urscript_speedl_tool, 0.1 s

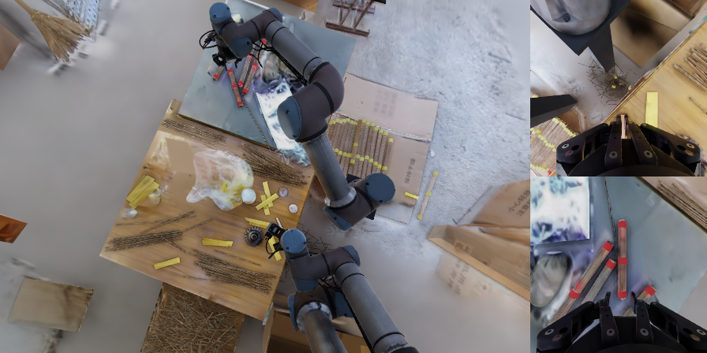R -166 1123 780, -1 100 0, -96 0 -27, 42. L 88 1191 -8, 0 100 0, -91 0 -41, 8. Camera 1631, 0 98 22, 100 0 0

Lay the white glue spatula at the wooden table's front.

speedl(in_tool([0.000, 0.002, 0.005, 0.00, 0.00, 0.00]), a=5) # right
rq_move(131) # right
speedl(in_tool([0.000, 0.000, 0.000, 0.00, 0.00, 0.00]), a=5) # left
rq_move(255) # left
